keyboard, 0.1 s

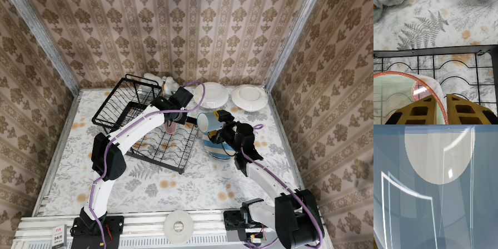R 120 711 498, -54 18 82, -22 91 -34, 77. L -30 761 562, 8 83 55, 94 11 -31, 8. Camera 924, 1 83 56, 100 -1 0

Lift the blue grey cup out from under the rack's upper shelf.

R> x41 L> x8
